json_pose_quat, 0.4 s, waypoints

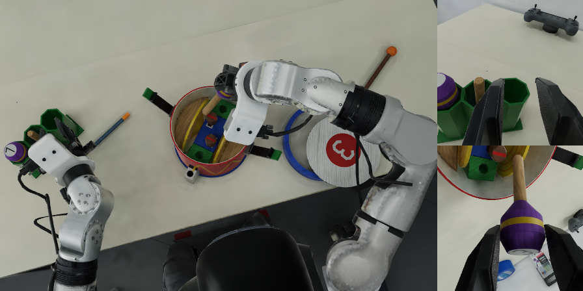R 338 -51 211, 39 30 -87, 32 84 44, 36. L 359 267 143, 90 33 -27, 37 -92 14, 27. Camera 86 30 932, 21 -5 -98, -24 -97 0
{"right": {"position": [0.338, -0.051, 0.211], "rotation": [0.166, 0.202, 0.945, 0.195], "gripper": 0.036}, "left": {"position": [0.359, 0.267, 0.143], "rotation": [0.061, -0.774, -0.193, -0.600], "gripper": 0.027}}

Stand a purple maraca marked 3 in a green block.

{"right": {"position": [0.341, -0.048, 0.204], "rotation": [0.231, 0.202, 0.950, 0.055], "gripper": 0.000}, "left": {"position": [0.349, 0.303, 0.117], "rotation": [0.181, -0.762, -0.230, -0.577], "gripper": 0.028}}
